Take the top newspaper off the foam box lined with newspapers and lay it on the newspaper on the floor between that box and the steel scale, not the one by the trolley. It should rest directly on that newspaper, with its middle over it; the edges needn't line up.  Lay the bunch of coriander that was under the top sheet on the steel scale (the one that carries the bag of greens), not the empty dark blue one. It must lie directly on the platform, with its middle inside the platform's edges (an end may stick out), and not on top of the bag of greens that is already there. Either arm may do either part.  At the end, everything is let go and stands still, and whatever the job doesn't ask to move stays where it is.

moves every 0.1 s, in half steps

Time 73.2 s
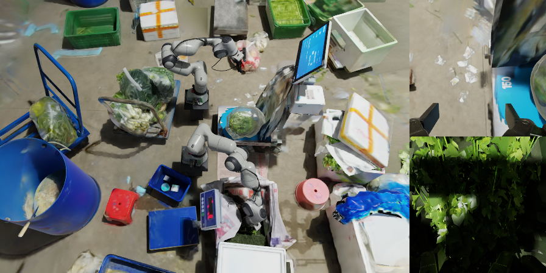C563 R575999337463592489497486401056e561932429 L584941638544590501495504400088e435889625

R500500500498500501460
R498506507502502499460
R498506507502502499460
R498506507502502499460
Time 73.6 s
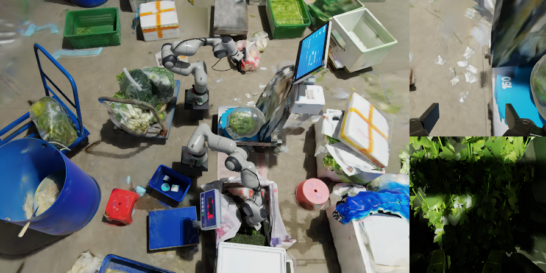C563 R575999337463592488497486401045e561931429 L584941638544590501495504400088e435889625

R498506507502502499460
R498506507
R498506507
R498506507
R498506507
R501486508
R503466510501500497490
R521438519504498494490
R539410523506496492490
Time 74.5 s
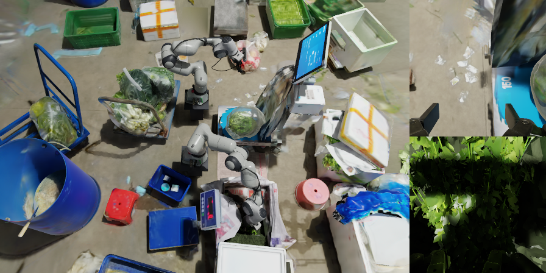C563 R575999339463592490497488401045e561929430 L584941638544590501495504400088e435889625

R558384523507492489490
R568368522508490487490
R567370525508488479490
R561376527508486472490
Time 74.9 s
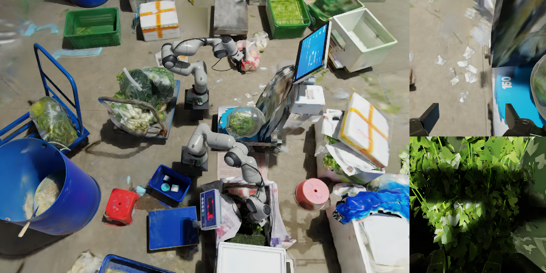C563 R584999344468594492499492400045e560919433 L584941638544590501495504400088e435889625

R544400526508488466490
R532420521508488460490
R524434515505490456490
R520442510504490455490
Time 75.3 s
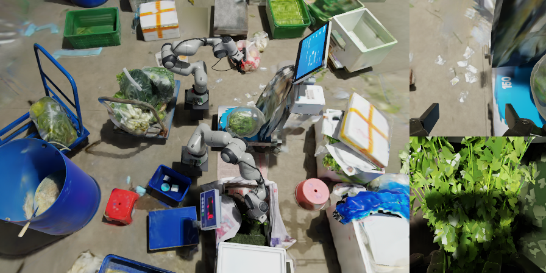C563 R590999351484599498504498400045e554906434 L584941638544590501495504400088e435889625

R521438508504492455490
R526434508502492453490
R544414511502492453490
R557398515500492454490
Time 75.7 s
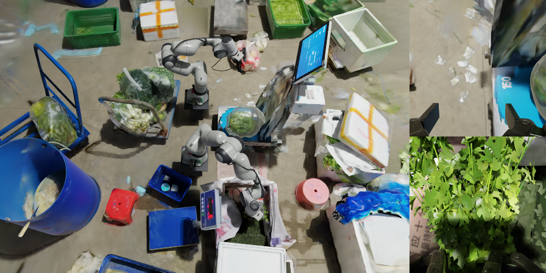C563 R593999357506600504508503400045e545896432 L584941638544590501495504400088e435889625

R577378517497492459490
R590362519497492463490
R588350520493494473490
R583344522493496479490
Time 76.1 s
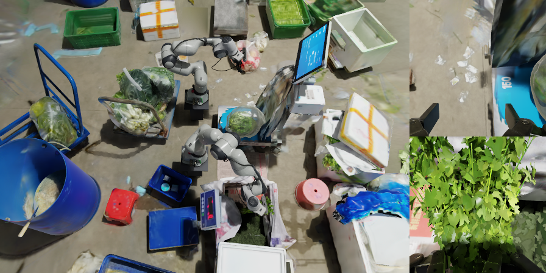C563 R603999363520598506513504401045e538888434 L584941638544590501495504400088e435889625

R557334528494498494490
R537324530492502507490
R517362513490504509490
R506368506490506514490
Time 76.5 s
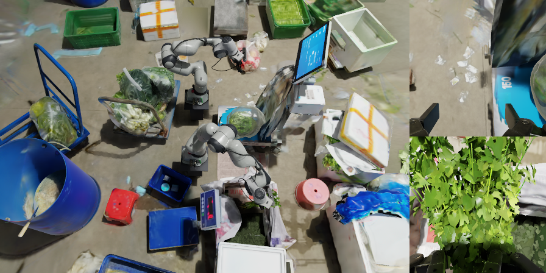C563 R611999373520598507516504401045e532878443 L584941638544590501495504400088e435889625

R497378503488506516490
R492406488490506514490
R498428475490506507490
R501450464490506503490
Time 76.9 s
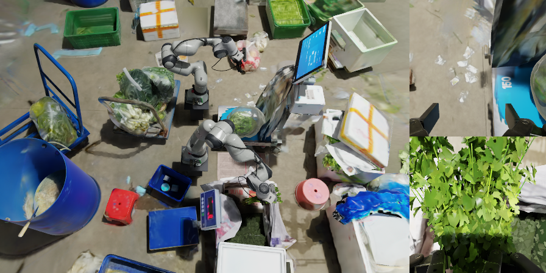C563 R610997377514599507516504401045e529874448 L584941638544590501495504400088e435889625

R499464458490506503490
R499468456490506503490
R503468457490506501490
R507468462489506499490
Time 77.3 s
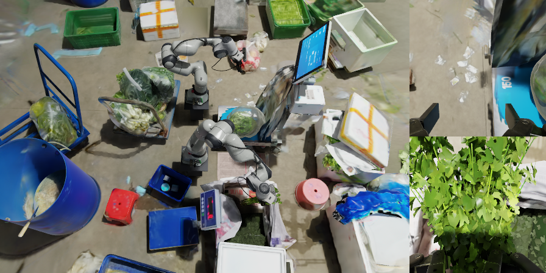C563 R609995375513599505515503401045e528874448 L584941638544590501495504400088e435889625

R510472472493504498490
R510482484
R506492494
hold
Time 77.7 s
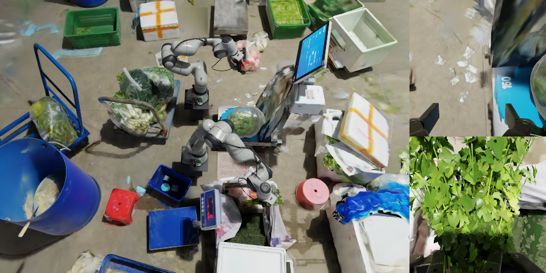C563 R610992372514599502513500401045e528873448 L584941638544590501495504400088e435889625

R499506503
R499506504
R497496528499498504490
R492486555500494506490
R491470595499492509490
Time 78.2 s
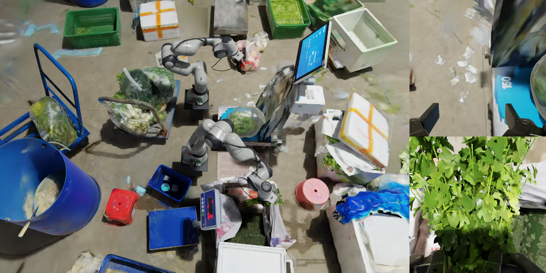C563 R610992373512599501514499401045e528873449 L584941638544590501495504400088e435889625

R487452628497490509490
R479438652497488509490
R474430666497486509490
R468428668497486509490
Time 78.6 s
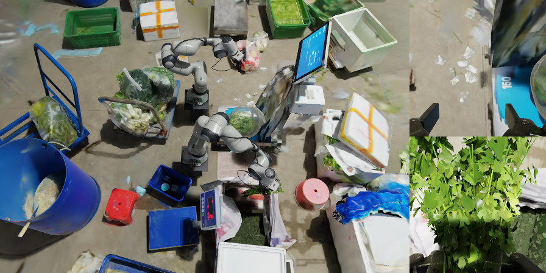C563 R610984393504600499520498402045e520868458 L584941638544590501495504400088e435889625

R465432667497486509490
R466436662497486509490
R467438660497486511490
R466440656497484511490
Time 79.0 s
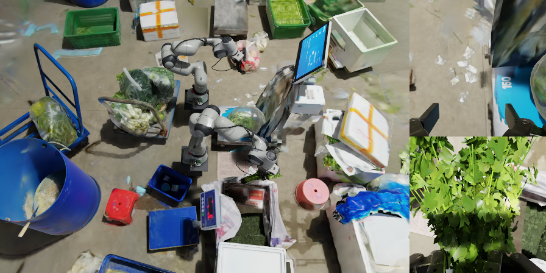C563 R607975414499600497526498403045e509863465 L584941638544590501495504400088e435889625

R467442653497484511490
R465444652497482511490
R463446653499480511490
R459448652501478510490
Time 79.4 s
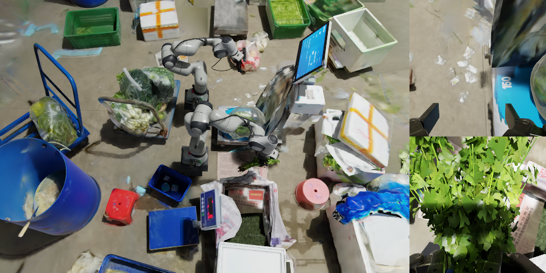C563 R603966440491599496535499406045e499862471 L584941638544590501495504400088e435889625

R456450651503478510490
R454454651505476509490
R451456654509476508490
R448460659513474508490
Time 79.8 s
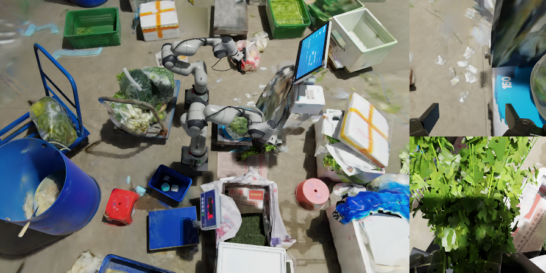C563 R597959461485599493546501411045e491861474 L584941638544590501495504400088e435889625

R445460663518474509490
R442462666520472508490
R442462666520472508490
R442464666520472508490
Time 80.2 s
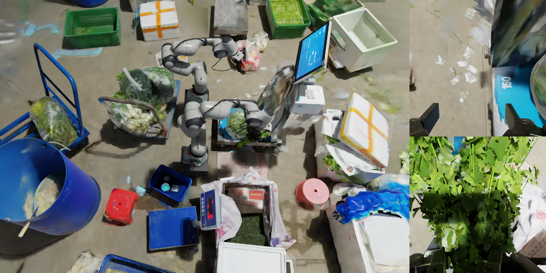C563 R589953483481598496557508418045e486862476 L584941638544590501495504400088e435889625

R442466666520472508490
R443468668520474508490
R444468667518474509490
R445472669515476508490
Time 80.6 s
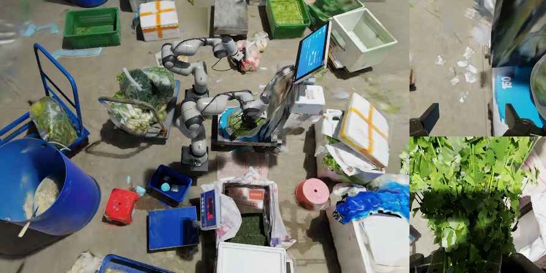C563 R581950505478597497567513427045e483862477 L584941638544590501495504400088e435889625

R445476669515478508490
R444480671513480508490
R444486671511482509490
R444490671509482510490
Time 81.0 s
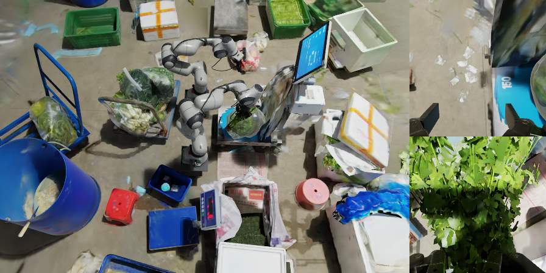C563 R572948527477597496574514435045e482862478 L584941638544590501495504400088e435889625

R446494673509482510490
R448496677510484511490
R448496678510484511490
R451502680510484511490
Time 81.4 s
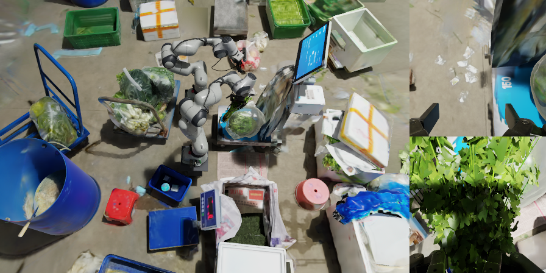C563 R564948546478597493579514440044e485862480 L584941638544590501495504400088e435889625

R451508682510484511490
R450530678512486511490
R451552673512488511490
R453582656513490508490
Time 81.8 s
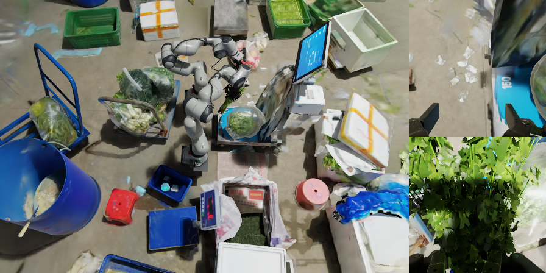C563 R556951568478597492583515447044e493862485 L584941638544590501495504400088e435889625

R456604638513494506490
R463624615512496505490
R466638597511498501490
R466648584508498499490
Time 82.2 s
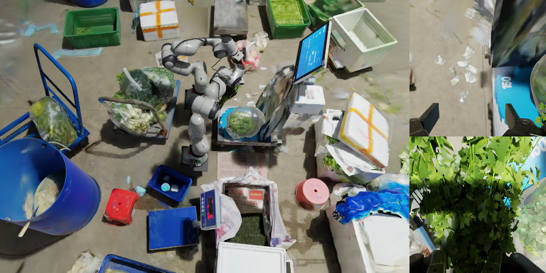C563 R549966585478597495585517449044e503864491 L584941638544590501495504400088e435889625

R464650579508498498490
R464650577507500496490
R468650576507500496490
R483654566503504495490
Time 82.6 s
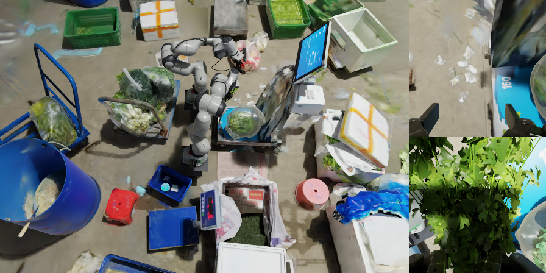C563 R545991595483598497586513450044e515869499 L584941638544590501495504400088e435889625

R499658555498508492490
R523660539491514490490
R543660528486516490490
R554658525482518491490
